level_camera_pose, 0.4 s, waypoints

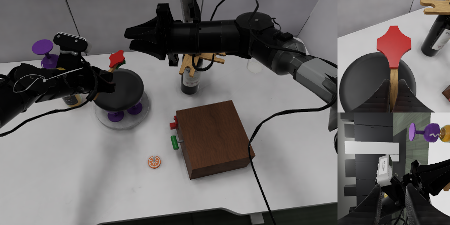R -68 358 383, -98 15 15, 15 99 4, 23. L -153 484 391, 41 66 63, 89 -15 -42, 8. Camera 694, 0 86 51, 100 0 0
R483589346402515515515599504023 L462621348541566563589485458008

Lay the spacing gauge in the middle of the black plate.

R483589346402515515515599504024 L457633348545572552578496438000
